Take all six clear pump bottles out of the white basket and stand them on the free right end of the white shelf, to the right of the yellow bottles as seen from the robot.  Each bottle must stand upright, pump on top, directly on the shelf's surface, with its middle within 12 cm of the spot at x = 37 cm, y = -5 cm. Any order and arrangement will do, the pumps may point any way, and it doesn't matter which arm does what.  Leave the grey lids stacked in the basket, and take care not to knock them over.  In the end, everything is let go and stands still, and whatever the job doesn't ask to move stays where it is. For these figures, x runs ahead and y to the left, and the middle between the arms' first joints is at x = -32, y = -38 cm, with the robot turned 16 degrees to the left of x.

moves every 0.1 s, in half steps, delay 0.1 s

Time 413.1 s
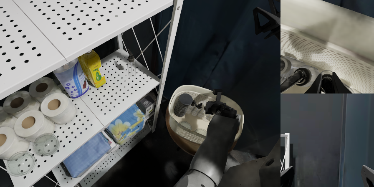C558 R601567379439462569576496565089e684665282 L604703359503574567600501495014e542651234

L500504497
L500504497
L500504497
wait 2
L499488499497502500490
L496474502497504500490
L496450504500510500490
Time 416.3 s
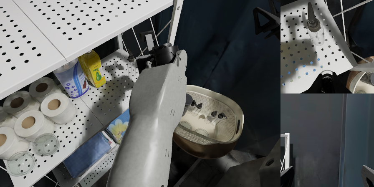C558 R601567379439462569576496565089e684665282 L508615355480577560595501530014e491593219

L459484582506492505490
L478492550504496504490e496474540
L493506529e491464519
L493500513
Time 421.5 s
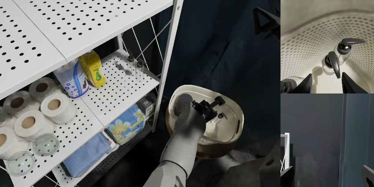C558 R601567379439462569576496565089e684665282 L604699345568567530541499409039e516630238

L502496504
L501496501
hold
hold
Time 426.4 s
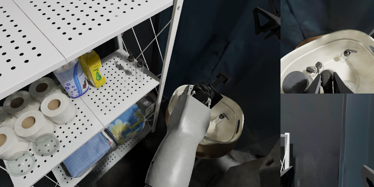C558 R601567379439462569576496565089e684665282 L583647344560566545560499420017e504618221

L383404479500460500490
L382424475497454500490
L383438473499450501490
L386446473500446500490
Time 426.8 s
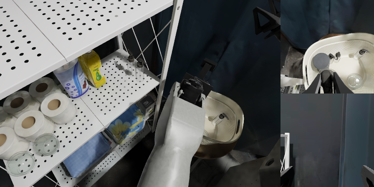C558 R601567379439462569576496565089e684665282 L558627341543566562582501442017e500611207

L387452472499444499490e496470434
L389452473499446499490e492464444
L382442475499446501490
L368432492503444503490
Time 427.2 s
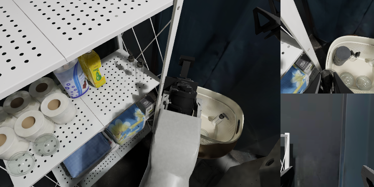C558 R601567379439462569576496565089e684665282 L535617336516567573598500478017e499606196

L377450498501446499490e493480493
L385478527500454497490e488490527
L373480557501456501490
L374488598504464501490
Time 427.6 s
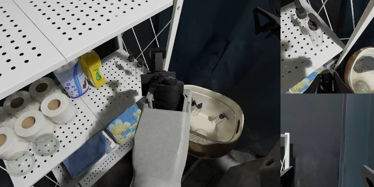C558 R601567379439462569576496565089e684665282 L510610337489568573599501514017e498604196

L399502624506476497490e492512621
L419518632504486498490e491500622
L419518629503488500490e492490618
L425502608504488501490
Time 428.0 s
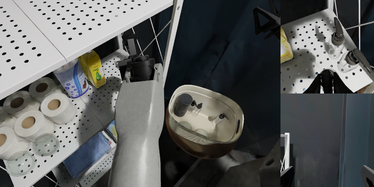C558 R601567379439462569576496565089e684665282 L491615357478568570596501529017e497606214

L449488584507492501490
L479498552e490472540
L487512532e487466520
L488508513500498500490
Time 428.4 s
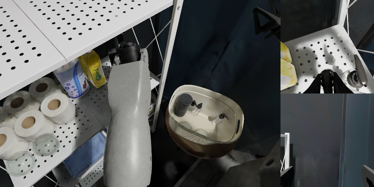C558 R601567379439462569576496565089e684665282 L482617372474566571594501534017e497604227

L482498502
L490506499e488472495
L497504500e484466494
L496494499
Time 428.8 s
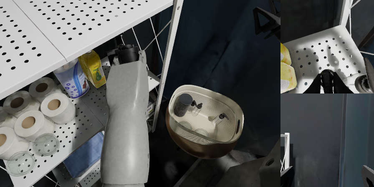C558 R601567379439462569576496565089e684665282 L480619373473565571594501535017e495601227

L496496499
L499496501
L499496501
L500496503
hold
L500498503500500500521
L499498501500500500521
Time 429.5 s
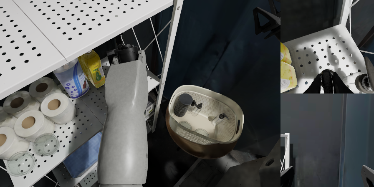C558 R601567379439462569576496565089e684665282 L480619372473565571594501535017e494598226

L506490484500500500519
L516480468e486468468
L532472437500506500500e482458434
L534456417501510501500
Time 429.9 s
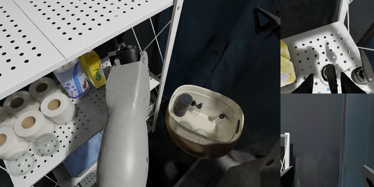C558 R601567379439462569576496565089e684665282 L483619369475567570594500534036e493596222

L549462400503524503500
L571488391499538501500
L594518393497550503500
L605534398496554502500e509462394
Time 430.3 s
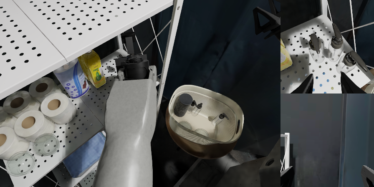C558 R601567379439462569576496565089e684665282 L496611352489565576599500514036e491589205

L609548424497552503500
L608552448499550501500
L617564480500550500500
L622580495499550499500
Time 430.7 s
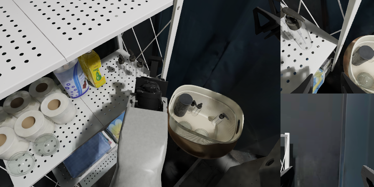C558 R601567379439462569576496565089e684665282 L517622338517566573597501477036e492585192

L625592506499548499500
L629590513499548499500
L625584515500548500500
L622582515500550500500
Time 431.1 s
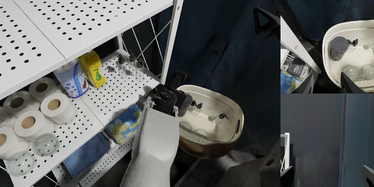C558 R601567379439462569576496565089e684665282 L541639338540567562584500445036e492592200

L622582515500550500500e514562582
L624584516500548500500e520566587
L628586515500548497500
L632590510497550497500
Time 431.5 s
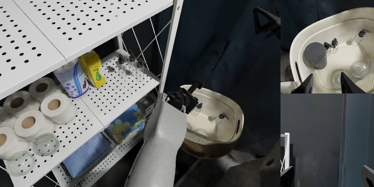C558 R601567379439462569576496565089e684665282 L564656340558568545561501421036e495602215

L625586515500548500500
L627584516501548501500
L625590515501550501500e561572602
L624596514500550500500e576582600
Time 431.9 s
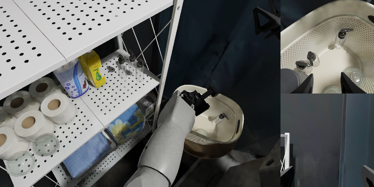C558 R601567379439462569576496565089e684665282 L585673341568569524533500406036e501610234

L615602508500544497500e581582586
L606600503500540497500e579572576
L581580501499530499500e567560554
L557556501499518499500
